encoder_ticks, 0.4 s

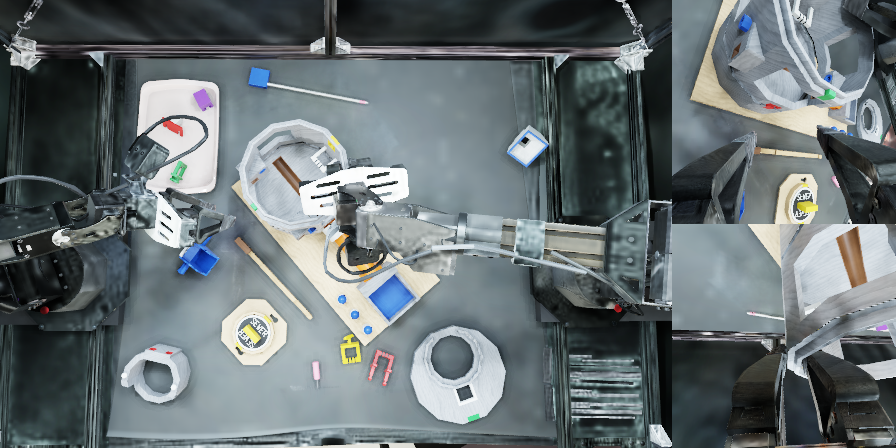R joints -8 16 0 -31 66 -96, 169 -21 158, 50 9 -86, -17 99 1, 10. L joints 24 -33 61 -29 16 -21, 93 178 150, 16 -73 -67, -42 -67 62, 52. Camera 7 6 846, 10 -2 -99, 0 -100 2
1955,2227,2050,1698,2804,950,10,2324,1667,2742,1715,2228,1815,52

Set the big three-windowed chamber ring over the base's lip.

1954,2231,2052,1697,2801,953,0,2324,1667,2742,1715,2228,1815,53
